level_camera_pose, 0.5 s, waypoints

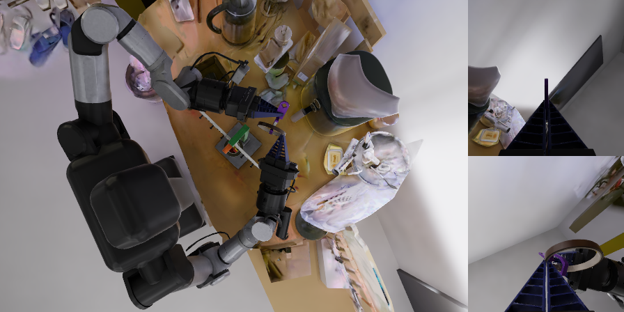R 144 882 107, 17 -37 91, -78 51 35, 4. L 128 822 167, 95 -20 -24, -32 -64 -70, 5. Camera 1347, 1 100 6, 100 -1 0
R536720277517463591422551535004 L532706292595480476468436430005

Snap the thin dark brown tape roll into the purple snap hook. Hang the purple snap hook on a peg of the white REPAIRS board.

R536723276517464591421551535000 L532706292595480475468436430000
